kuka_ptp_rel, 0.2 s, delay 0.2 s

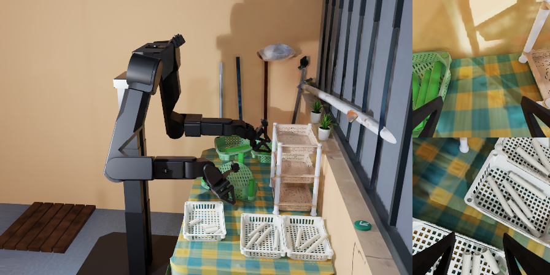R joints 12 23 2 -103 -14 21 54, 444 -261 128, 53 15 -83, 46 -88 14, 59. L joints 5 -8 -1 86 0 1 -34, 601 263 155, 84 8 -54, 1 -99 -14, 99. Torso joints 36. Base. Camera 528 -1745 921, -11 93 -34, 99 12 0

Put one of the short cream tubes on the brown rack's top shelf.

R: PTP_REL {A1 2.90, A2 3.01, A3 1.22, A4 -1.47, A5 -2.10, A6 3.19, A7 2.20}
R: GRIP(41.6)
